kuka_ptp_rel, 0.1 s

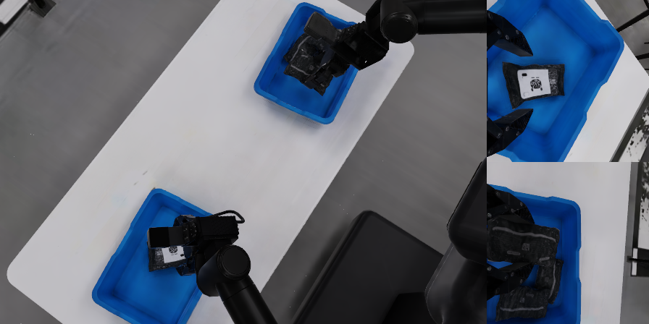R joints -44 -62 59 -94 -93 46 -26, 489 -330 100, 43 9 -90, 14 -99 -3, 68. L joints -25 24 -32 -83 91 20 78, 513 255 50, 33 30 -89, 66 -75 -1, 92. Camera 294 275 1298, 16 -23 -96, -83 -56 0

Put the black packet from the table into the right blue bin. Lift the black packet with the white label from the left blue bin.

R: PTP_REL {A1 -0.05, A2 -0.48, A3 1.08, A4 1.82, A5 4.62, A6 -0.59, A7 6.03}
R: GRIP(27.3)
L: PTP_REL {A1 0.02, A2 -0.19, A3 -0.25, A4 0.86, A5 -0.39, A6 -0.25, A7 -0.84}
L: GRIP(91.7)
